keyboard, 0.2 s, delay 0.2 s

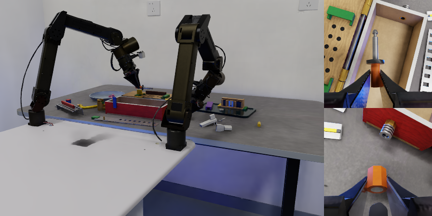R 108 333 1193, -53 84 16, 3 -17 99, 24. L -113 242 1307, 45 89 -8, -13 -3 -99, 12. Camera 371, 0 26 97, 100 1 0

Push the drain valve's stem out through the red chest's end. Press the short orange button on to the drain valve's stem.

R> a2 f1 e3 j4 x24 L> d15 f16 s13 e5 l1 x12
